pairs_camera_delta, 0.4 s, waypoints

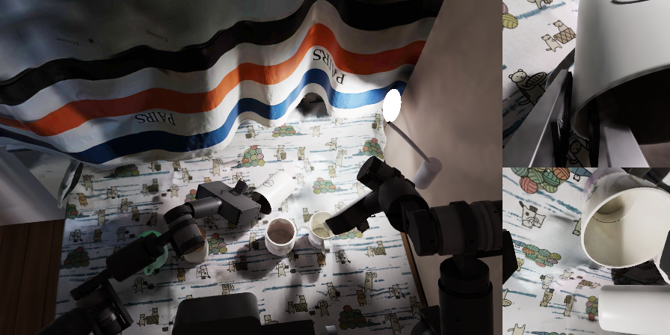R 238 130 1176, -22 27 94, -81 48 -33, 86. L 10 80 1267, 62 -10 78, 74 40 -53, 8. Camera 1233, -2 -49 -87

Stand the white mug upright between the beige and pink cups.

R: position x=+0 y=+0 z=+0 grip=-1 | L: position x=-12 y=+17 z=-17 rotation rx=-22.0 ry=-2.0 rz=-13.7 grip=-8
